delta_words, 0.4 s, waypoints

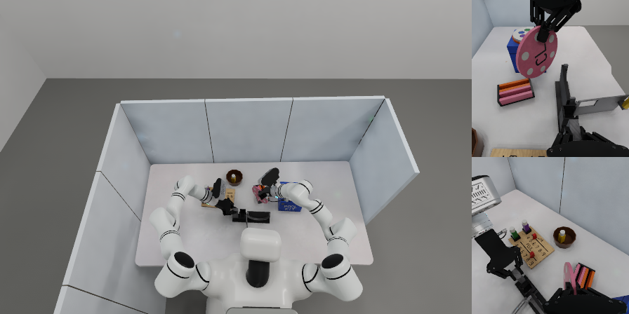R 100 1189 616, -40 82 41, 72 0 69, 6. L -30 1294 568, 65 75 -3, -5 0 -100, 16. Camera 1381, -1 82 57, 100 2 0

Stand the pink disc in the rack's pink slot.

R down 32 away 41 tipaway 2 cw 17 tipleft 2 close 6 L right 0 close 16
